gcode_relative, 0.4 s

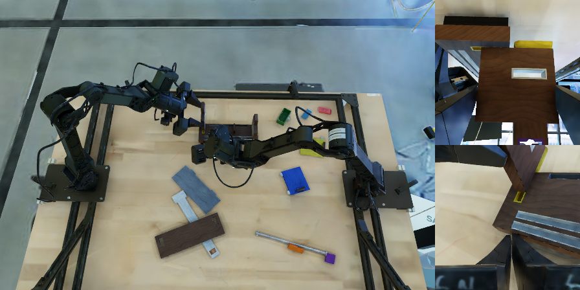R 146 67 27, 55 56 -63, 40 -83 -39, 0. L 237 89 83, 0 -82 -57, 100 1 -1, 70. Camera -311 15 1023, 42 1 -91, 2 -100 0

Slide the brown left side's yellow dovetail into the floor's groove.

T2 G91 G1 X-4.8 Y0.6 Z-1.3 A0.0 B0.0 C0.0 S56.2
